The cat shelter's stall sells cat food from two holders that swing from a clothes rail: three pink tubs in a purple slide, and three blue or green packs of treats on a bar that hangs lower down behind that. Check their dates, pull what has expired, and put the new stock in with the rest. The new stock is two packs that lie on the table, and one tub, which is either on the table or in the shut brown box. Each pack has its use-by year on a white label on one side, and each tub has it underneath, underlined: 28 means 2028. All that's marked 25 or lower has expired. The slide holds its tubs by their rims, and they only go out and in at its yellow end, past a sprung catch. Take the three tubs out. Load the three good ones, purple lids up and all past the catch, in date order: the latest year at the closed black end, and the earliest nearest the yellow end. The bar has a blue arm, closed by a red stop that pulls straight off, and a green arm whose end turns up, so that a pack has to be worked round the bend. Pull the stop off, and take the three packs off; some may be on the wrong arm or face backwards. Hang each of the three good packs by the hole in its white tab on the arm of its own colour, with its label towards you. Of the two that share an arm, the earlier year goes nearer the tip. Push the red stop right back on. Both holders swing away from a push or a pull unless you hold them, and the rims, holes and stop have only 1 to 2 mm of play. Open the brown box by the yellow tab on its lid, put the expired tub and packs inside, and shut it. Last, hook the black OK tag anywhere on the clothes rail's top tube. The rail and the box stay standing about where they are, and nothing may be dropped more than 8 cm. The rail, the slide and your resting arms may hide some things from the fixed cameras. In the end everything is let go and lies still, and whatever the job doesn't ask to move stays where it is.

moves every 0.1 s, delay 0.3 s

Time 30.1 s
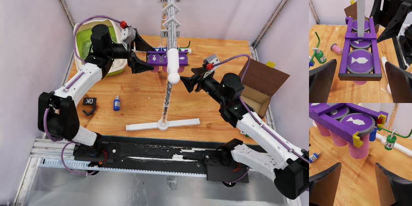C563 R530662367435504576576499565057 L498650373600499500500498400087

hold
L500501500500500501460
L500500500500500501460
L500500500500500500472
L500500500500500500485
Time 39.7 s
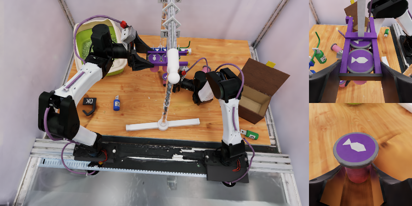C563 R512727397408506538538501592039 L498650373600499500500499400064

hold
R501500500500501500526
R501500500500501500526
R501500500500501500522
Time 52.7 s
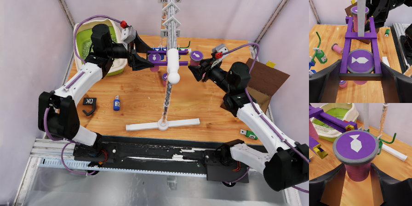C563 R539659377436502577577499564039 L498650373600499501501499400064

R499512494499498499490
R500512495
R501512495
R500509496
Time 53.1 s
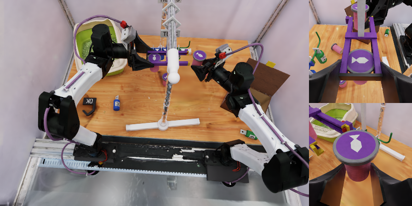C563 R540659376435502576576499565039 L498650373600499500500499400064

R500502497
R500497499
R500497499
R500498500
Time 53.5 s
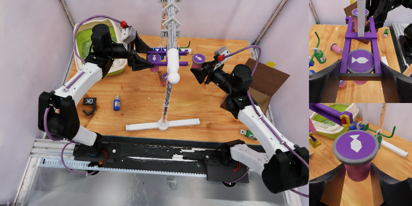C563 R540663375435504576576500565039 L498650373600499500500498400064

hold
hold
hold
hold
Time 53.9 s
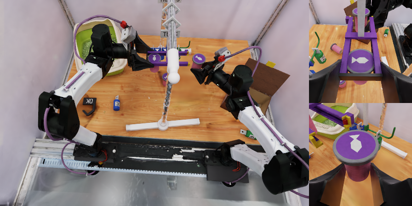C563 R540662375435503576576499565039 L498650373600499500500498400064

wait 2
R499499509503500501490
R497497517507500502490
R496513534508501502490
R495531547507501501490
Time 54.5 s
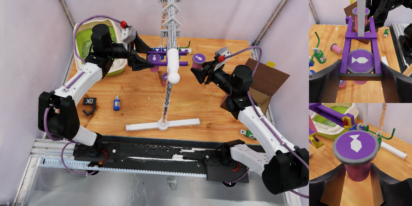C563 R540662375435502576576499565039 L498650373600499500500498400064

R497551552505502500490
R498559550505502500490
R502564539506503500490
R504565531506503500490
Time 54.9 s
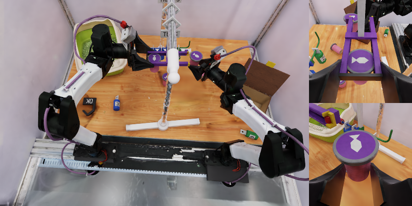C563 R539670385435501576576498565039 L498650373600499500500498400064

R503567527503504500490
R500567528499504499490
R486549542499504499490
R472531558500504499490
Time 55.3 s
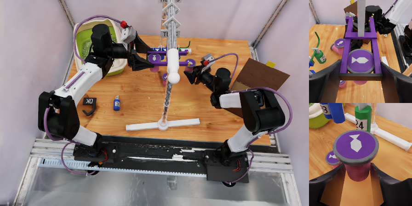C563 R539702397437508577578500563039 L498650373600499500500498400064

R465509564506504501490
R462506553507502502490
R475518529
R488524515501501501490
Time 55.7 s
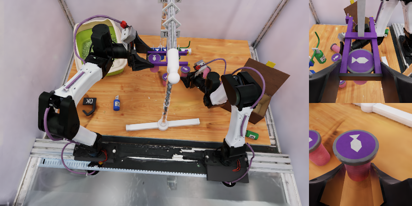C563 R536719407439514578579502561039 L498650373600499500500498400064

R496517509500502501490
R497508509
R497498510502502501490
R497498509
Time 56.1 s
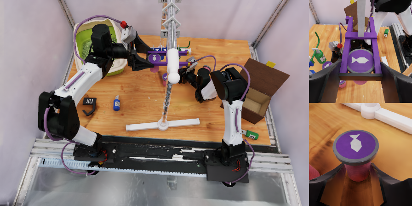C563 R529728415438513578578501562039 L498650373600499500500498400064

R497498508
R497498508
R497498508
R497499507
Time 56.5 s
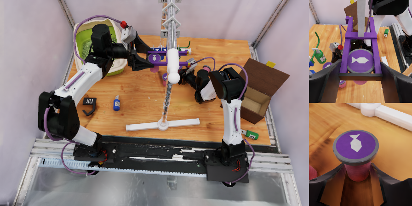C563 R529728415438512578578500562039 L498650373600499500500498400064

R497502503
R498505500
R498505498
R500503499
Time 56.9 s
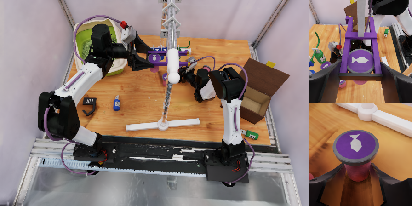C563 R528726418440510579580499561039 L498650373600499500500498400064

hold
hold
hold
hold
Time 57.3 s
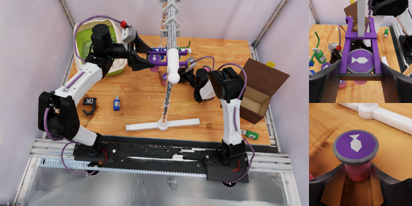C563 R528728417440511579580500561039 L498650373600499500500498400064

hold
R500499500501499501526
R500498500501499501526
R500499500501500501522
hold
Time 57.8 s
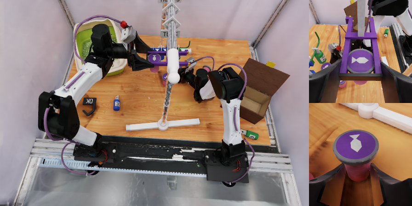C563 R528728417440512579580500561041 L498650373600499500500498400064

hold
hold
hold
R504495496
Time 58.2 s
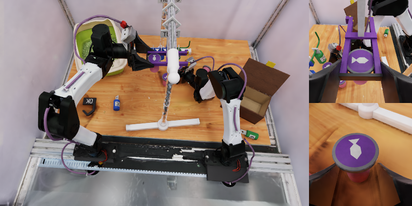C563 R528727417440511579580500561064 L498650373600499500500498400064

R506492491500499500500
R515477477502499500500
R523463462503499500500
R525443446508501501495
